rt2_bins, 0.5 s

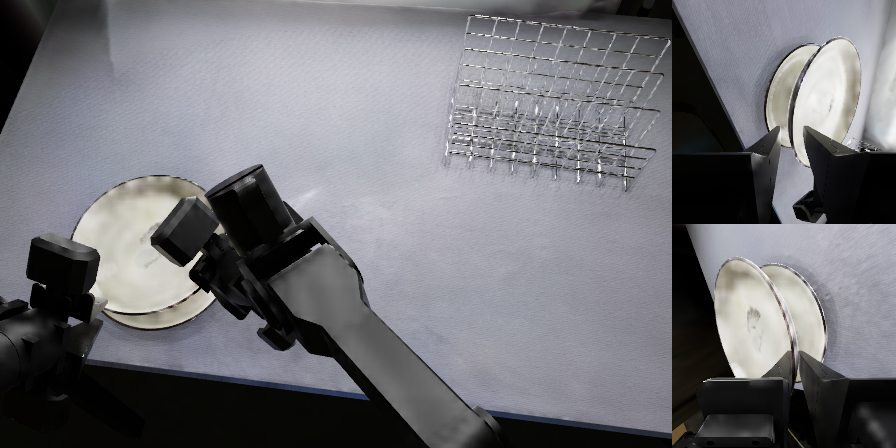R 439 160 76, 30 60 -75, -35 -66 -67, 4. L 382 267 96, 58 -23 -78, 74 -23 63, 21. Camera 152 -2 772, 46 3 -89, 5 -100 -1

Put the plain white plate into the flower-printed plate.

0 128 128 128 128 128 128 255 132 127 123 128 128 128 194
